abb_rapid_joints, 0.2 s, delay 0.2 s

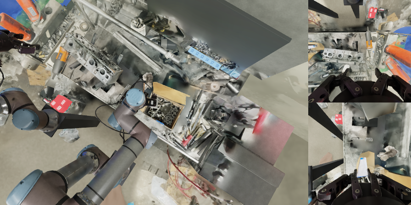R joints 83 -97 124 -118 -90 86, 412 -195 140, 0 0 -100, 100 -3 0, 38. L joints 72 -127 113 -104 -81 -15, 371 339 421, 51 -1 -86, 1 100 -1, 88. Camera 362 -325 1170, 10 7 -99, 54 -84 0
T_ROB_R: MoveAbsJ [83.1,-96.7,124.2,-117.7,-89.6,85.6], vmax, fine, tool0;
T_ROB_R: g_MoveTo 38.1;
T_ROB_L: MoveAbsJ [72.0,-127.4,112.6,-103.6,-81.4,-15.0], vmax, fine, tool0;
T_ROB_L: g_MoveTo 87.6;

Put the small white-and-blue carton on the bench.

T_ROB_R: MoveAbsJ [102.2,-91.8,131.8,-130.4,-89.6,103.3], vmax, fine, tool0;
T_ROB_R: g_MoveTo 37.5;
